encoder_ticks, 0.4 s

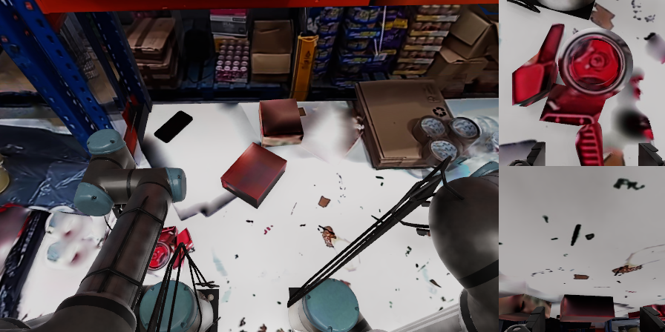R joints -150 -106 -110 -97 134 -143, 233 -483 139, 36 77 -53, -91 42 0, 87. L joints 91 -107 136 -108 -93 345, 265 302 102, -18 -6 -98, -29 96 -1, 87. Camera -103 -7 950, 54 0 -84, -2 -100 -1
338,848,800,941,3572,423,87,3082,828,3597,814,985,5970,87

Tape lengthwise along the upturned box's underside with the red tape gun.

done
